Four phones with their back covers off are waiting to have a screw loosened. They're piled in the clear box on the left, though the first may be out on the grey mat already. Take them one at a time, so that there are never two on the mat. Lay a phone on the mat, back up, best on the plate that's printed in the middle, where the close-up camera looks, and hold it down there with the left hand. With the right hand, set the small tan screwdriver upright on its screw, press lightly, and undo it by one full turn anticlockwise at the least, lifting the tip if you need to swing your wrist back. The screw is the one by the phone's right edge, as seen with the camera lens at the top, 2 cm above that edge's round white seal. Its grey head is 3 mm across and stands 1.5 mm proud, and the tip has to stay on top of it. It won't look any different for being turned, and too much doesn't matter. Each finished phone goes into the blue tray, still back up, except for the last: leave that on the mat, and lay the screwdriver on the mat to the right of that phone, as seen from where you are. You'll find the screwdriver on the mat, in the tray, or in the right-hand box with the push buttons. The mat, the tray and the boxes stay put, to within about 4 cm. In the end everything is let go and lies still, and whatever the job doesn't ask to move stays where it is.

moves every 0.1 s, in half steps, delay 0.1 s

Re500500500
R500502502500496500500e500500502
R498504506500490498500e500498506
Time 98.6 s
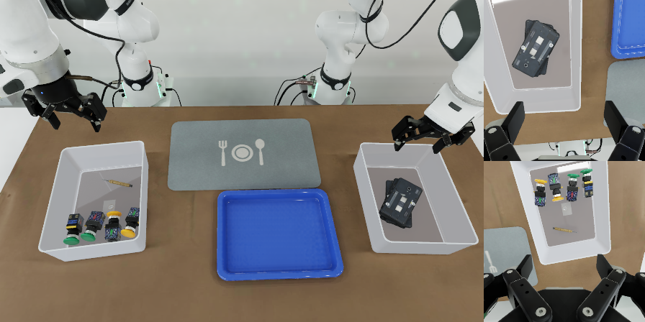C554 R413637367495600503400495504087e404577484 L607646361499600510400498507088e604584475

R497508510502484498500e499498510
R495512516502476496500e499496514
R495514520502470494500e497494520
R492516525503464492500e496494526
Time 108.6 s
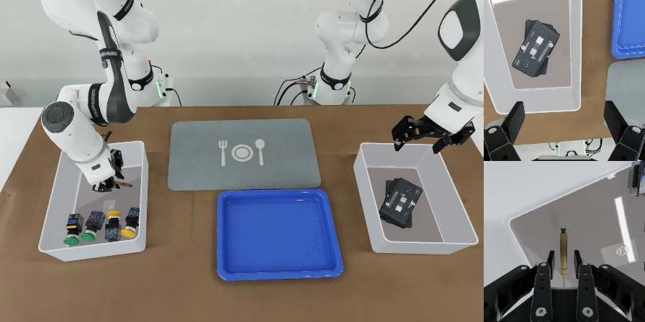C554 R411710377504599514476515404030e402582470 L607646361499600510400498507087e604584475

R498492504
R498494504
R498496502
hold
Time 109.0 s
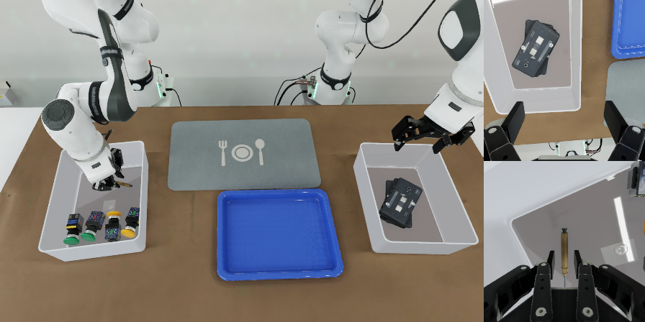C554 R411709377504599513476514404030e402582471 L607646361499600510400498507087e604584475

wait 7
R500504500
R500508500
R500512500
R500514500
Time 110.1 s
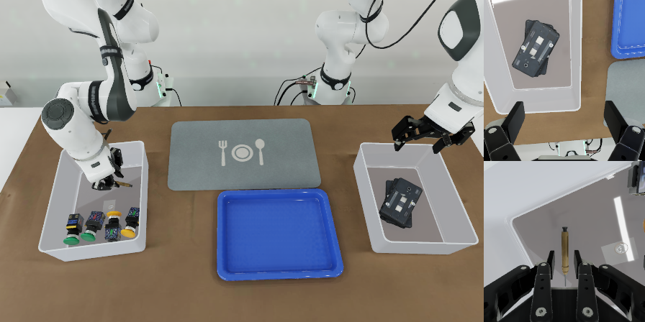C554 R410709377504599514476514404030e402582471 L607646361499600510400498507087e604584475

R500518498
R500520496
R502522494
R503524490
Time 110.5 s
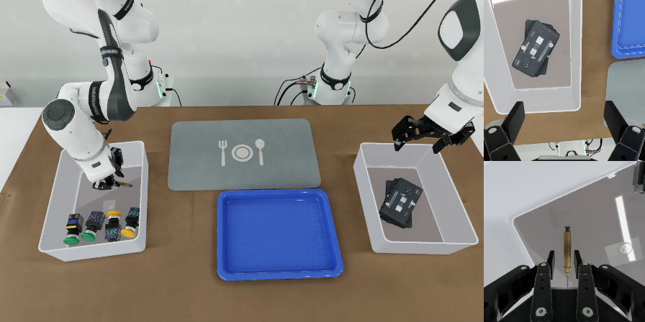C554 R410710379503599515476515404030e402582471 L607646361499600510400498507087e604584475

R501524488
R501524488
R501522488
R501518488
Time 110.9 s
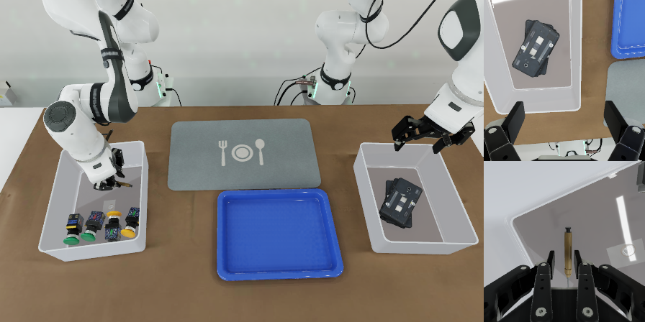C554 R410711379503599515476515404030e402582471 L607646361499600510400498507087e604584475

R501514488
R501514488
R501512488
R501512490
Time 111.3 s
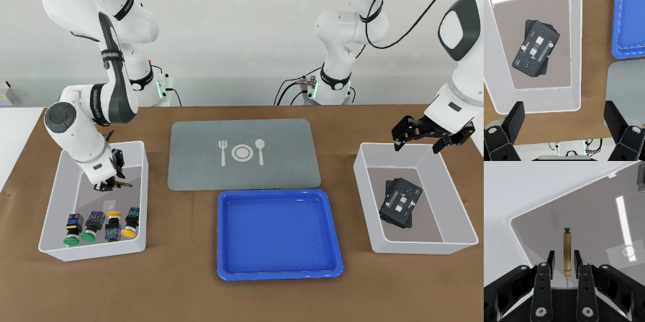C554 R410712378504599514476515404030e402582470 L607646361499600510400498507087e604584475

R501510492
R500506494
R500506494
R500506494
R500506494
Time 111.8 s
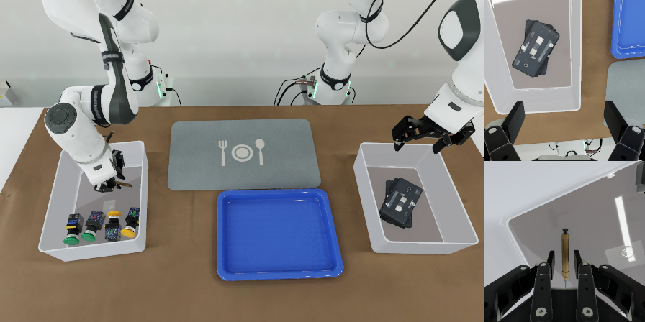C554 R410712378504599514476514404030e402582470 L607646361499600510400498507087e604584475

R500506496
R500506496
R500506496
R500506496
R500506496
R500506496
R502502496
R502498496
R502498496
R502498496
R502498496500498500470
R502498496500498500470
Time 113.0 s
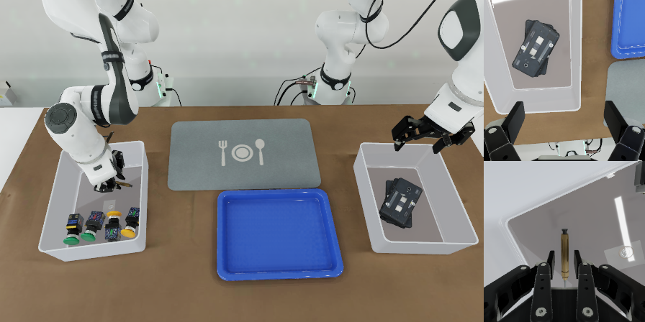C554 R411712377504599513476514404029e402583470 L607646361499600510400498507087e604584475

R502498498500498500471
R502496502502500500488
R500496504502500500490
R500496504502500500490
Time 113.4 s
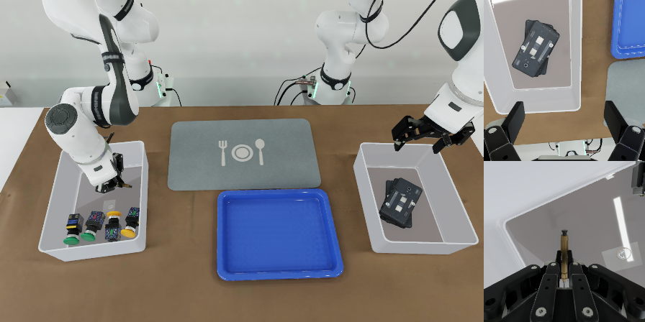C554 R411712377504599513476514404010e402583469 L607646361499600510400498507087e604584475

R500496504502500500490
R500496504
R500496504
R500496504
R500496502
R500496502
hold
